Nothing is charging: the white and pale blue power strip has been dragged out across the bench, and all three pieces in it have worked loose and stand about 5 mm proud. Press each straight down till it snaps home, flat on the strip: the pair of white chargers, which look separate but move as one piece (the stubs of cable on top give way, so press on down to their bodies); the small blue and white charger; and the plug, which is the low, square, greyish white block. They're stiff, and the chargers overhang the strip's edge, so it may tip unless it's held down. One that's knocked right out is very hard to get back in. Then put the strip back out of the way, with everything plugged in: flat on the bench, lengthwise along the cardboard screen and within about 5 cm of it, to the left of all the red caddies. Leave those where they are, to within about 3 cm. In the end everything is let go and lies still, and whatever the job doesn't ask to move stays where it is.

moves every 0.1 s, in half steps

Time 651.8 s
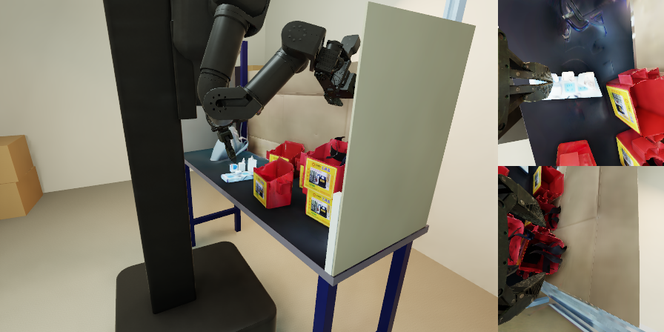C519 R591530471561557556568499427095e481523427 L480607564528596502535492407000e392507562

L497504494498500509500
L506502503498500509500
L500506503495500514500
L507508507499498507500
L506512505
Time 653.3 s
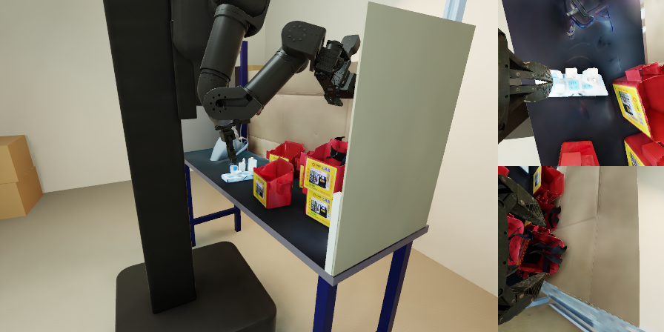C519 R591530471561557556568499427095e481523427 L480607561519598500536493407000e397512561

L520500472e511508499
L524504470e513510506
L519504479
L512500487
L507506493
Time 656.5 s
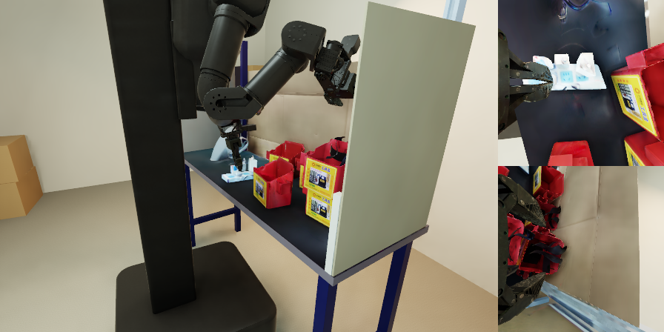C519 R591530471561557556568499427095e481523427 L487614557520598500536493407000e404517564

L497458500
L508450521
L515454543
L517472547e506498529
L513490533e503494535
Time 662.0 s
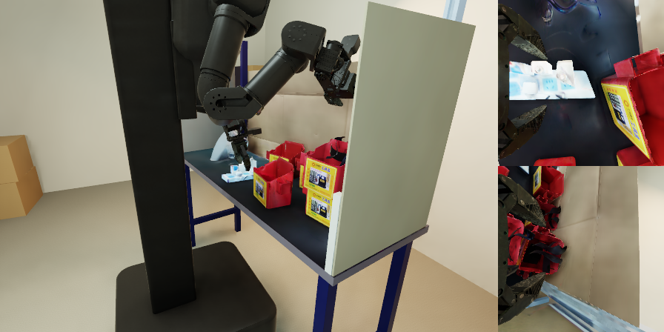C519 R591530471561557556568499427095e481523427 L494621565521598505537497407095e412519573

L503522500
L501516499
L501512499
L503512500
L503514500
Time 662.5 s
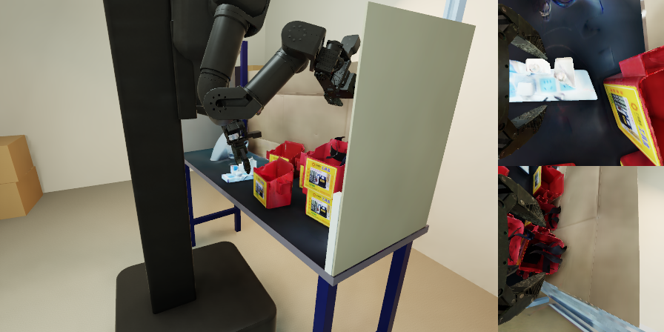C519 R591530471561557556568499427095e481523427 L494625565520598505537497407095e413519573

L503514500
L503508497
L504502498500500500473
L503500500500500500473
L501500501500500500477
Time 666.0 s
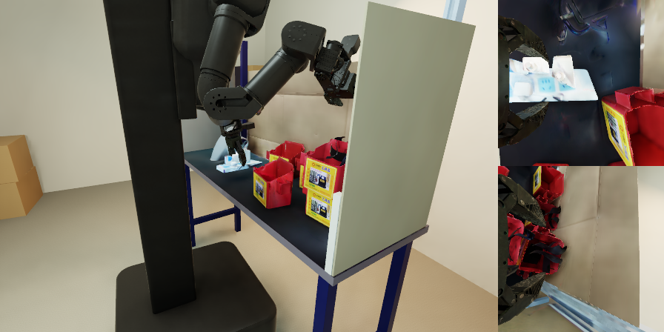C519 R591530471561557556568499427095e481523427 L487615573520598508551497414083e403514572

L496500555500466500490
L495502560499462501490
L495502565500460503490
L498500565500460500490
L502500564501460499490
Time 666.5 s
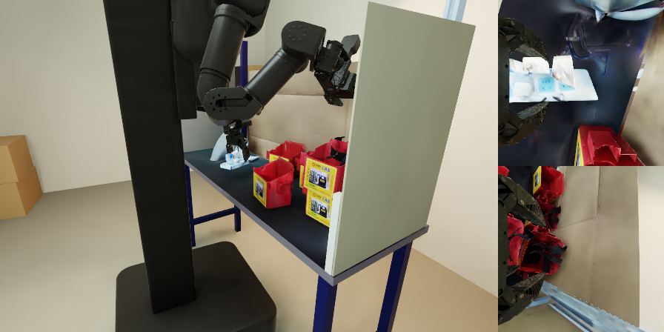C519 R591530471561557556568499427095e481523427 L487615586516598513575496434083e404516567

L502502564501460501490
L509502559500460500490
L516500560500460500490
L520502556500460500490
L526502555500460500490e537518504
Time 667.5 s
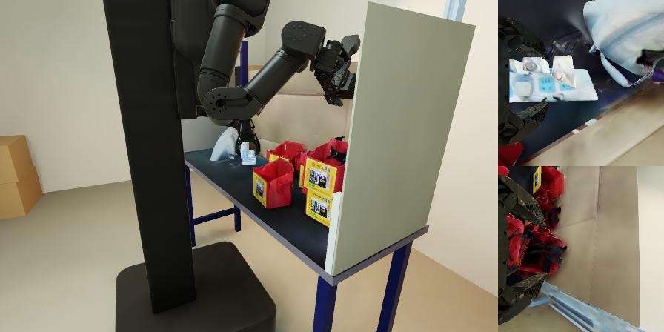C519 R591530471561557556568499427095e481523427 L498617616502598521600497506083e426526564

L549504541500464500490
L550506537500462500490
L554504538499462499490
L549506539499464499490e568498532
L543506536500468500490e557494538
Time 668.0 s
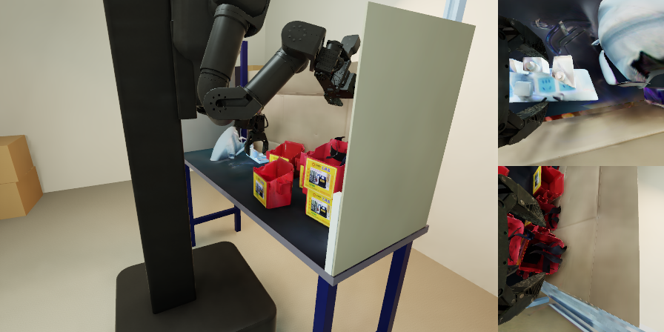C519 R591530471561557556568499427095e481523427 L509619626495598520592497540083e443528568

L531506525501480501490
L522514509500490500490
L511522502500494500490
L504522501e510494522
L504516501500498500490e503492527
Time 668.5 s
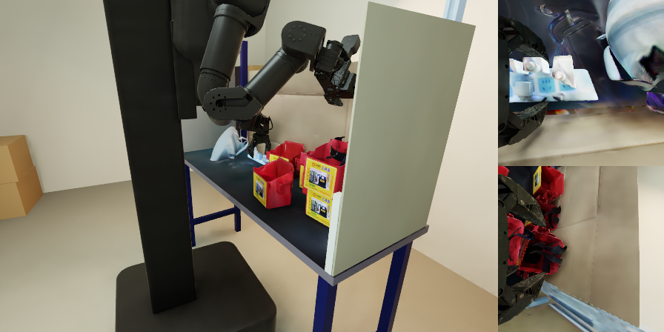C519 R591530471561557556568499427095e481523427 L513623628494598519587496549083e450527572

L502512507503498503490
L504514501
L506514500500498500490
L503514500e507494517
L503508500e504494517
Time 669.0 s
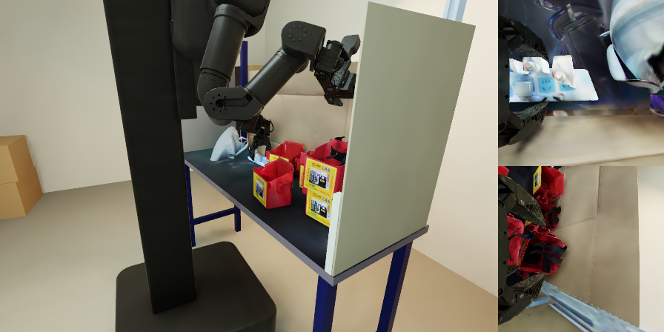C519 R591530471561557556568499427095e481523427 L514626628493598519586497551083e452526574

hold
hold
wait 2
L499502501
hold
L499502501500500500514
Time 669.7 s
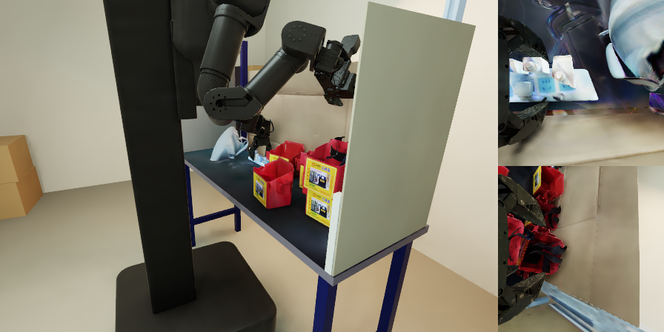C519 R591530471561557556568499427095e481523427 L514626629493598519586497550083e452526575

L499502499500500500510
L499502499500500500508
hold
L497502497
L497502497
L497502497
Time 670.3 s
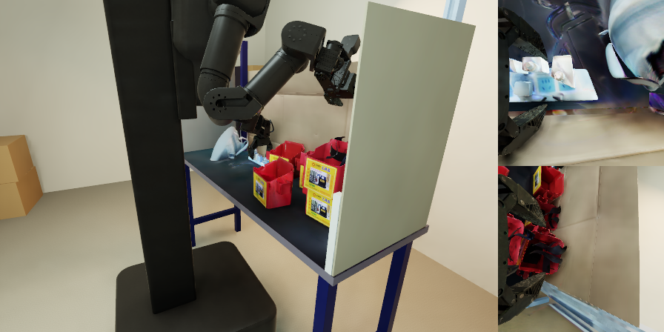C519 R591530471561557556568499427095e481523427 L514627629493598519586496550092e452526576

hold
L500476500
L500450500
L500426503e460496518
L497414500e454494521
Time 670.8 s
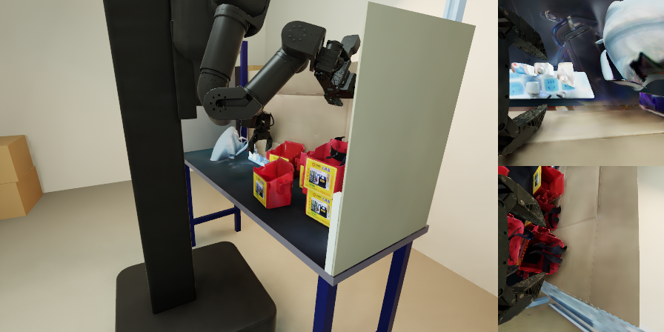C519 R591530471561557556568499427095e481523427 L514618628492598518586497551092e448526576

L491410498505502494500
L488412492506502487500
L478426491506500487500
L478436494508500485500
L486468495504500493500
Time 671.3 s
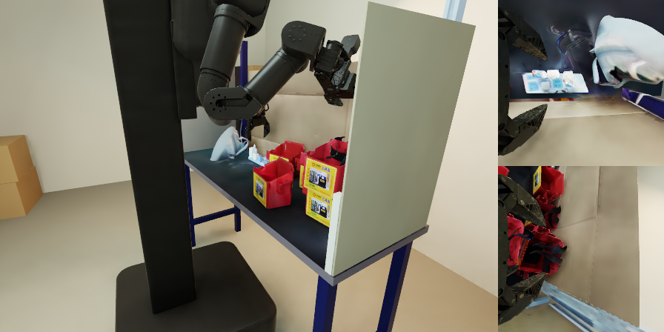C519 R591530471561557556568499427095e481523427 L511596627503597524586485550092e432525576

L492492500e483494507
Le493496510
hold
hold
hold
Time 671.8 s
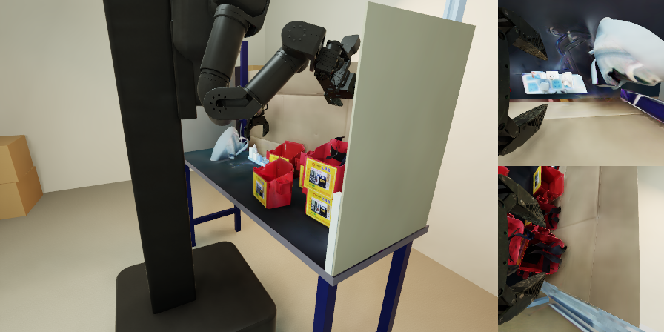C519 R591530471561557556568499427095e481523427 L510596627502597524585485550092e430524576

hold
hold
hold
hold
hold
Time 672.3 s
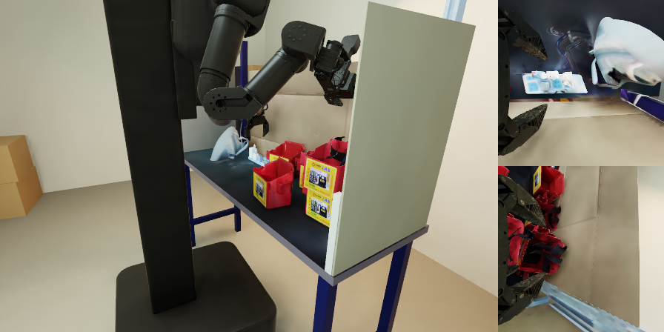C519 R591530471561557556568499427095e481523427 L510595627502597524585485550092e430524576

hold
hold
hold
hold
hold
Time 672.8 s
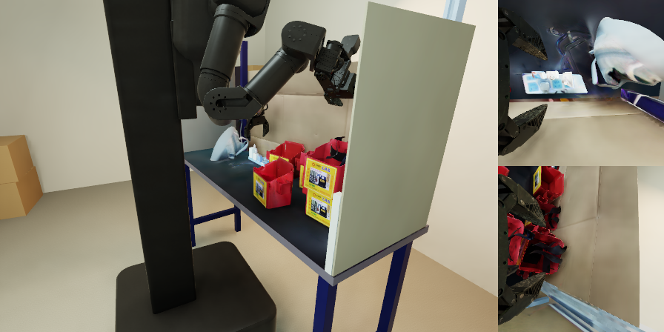C519 R591530471561557556568499427095e481523427 L510595627502597524585485550092e430524576

done
